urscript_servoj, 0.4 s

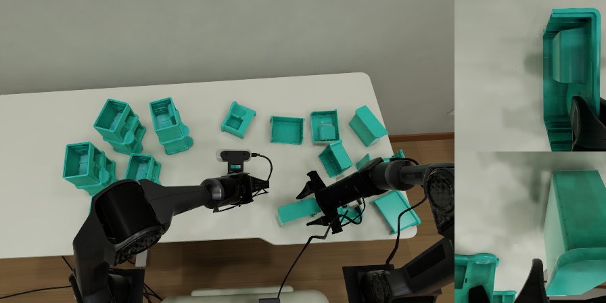R joints 3 106 -31 57 43 26, 189 -180 79, -15 56 -82, -96 -26 0, 68. L joints -57 120 -67 36 35 -86, 270 5 69, 34 0 -94, -1 -100 0, 9. Camera 25 8 852, 40 3 -91, -1 -100 -4
servoj([0.0529, 1.8511, -0.5361, 0.9934, 0.7448, 0.4582]) # right
rq_move(82) # right
servoj([-0.9888, 2.0966, -1.1728, 0.6323, 0.6186, -1.5024]) # left
rq_move(233) # left

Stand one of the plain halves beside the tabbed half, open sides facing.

servoj([0.0712, 1.8585, -0.5367, 1.0175, 0.7193, 0.4420]) # right
rq_move(241) # right
servoj([-1.0007, 2.0181, -1.1799, 0.5561, 0.6941, -1.4241]) # left
rq_move(194) # left
